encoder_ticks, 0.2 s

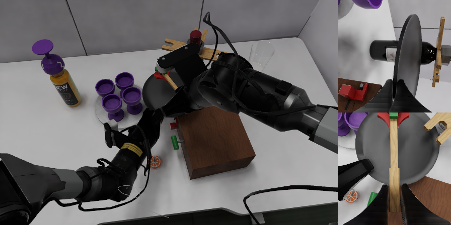R joints 43 95 -76 -16 53 25, 330 -68 222, 47 17 -87, 42 -91 5, 11. L joints -54 111 -41 -28 -53 -76, 347 -6 128, 83 -49 -28, 25 -14 96, 4. Camera 17 1 694, 51 -5 -86, -10 -99 0
2539,3126,1183,1865,2646,2335,11,1439,3315,1579,1728,1442,1183,4

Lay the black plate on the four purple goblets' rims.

2539,3126,1183,1865,2646,2335,0,1441,3330,1543,1576,1411,1239,0
